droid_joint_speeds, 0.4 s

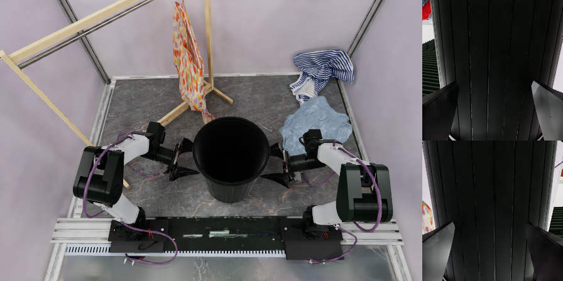R joints -1 82 37 -48 -65 88, 194 -142 144, 1 91 -42, -100 1 1, 84. L joints -12 92 45 -42 69 -95, 207 87 150, -18 -92 -36, 98 -17 -4, 84. Camera -178 7 963, 50 4 -87, 0 -100 -4

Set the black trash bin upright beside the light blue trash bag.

[-0.05, -0.05, 0.27, -0.23, 0.20, -0.31, 0.00, 0.24, 0.06, 0.12, -0.65, -0.04, 0.64, 0.00]
